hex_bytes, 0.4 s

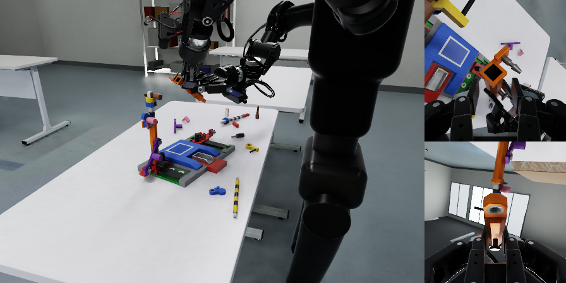R -61 225 922, -76 11 -63, 64 17 -75, 22. L -77 191 888, -24 74 63, -6 -66 75, 42. Camera 470, 0 40 92, 100 0 0

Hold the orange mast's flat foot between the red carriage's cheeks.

800800800800800800FFF800804875800800800868
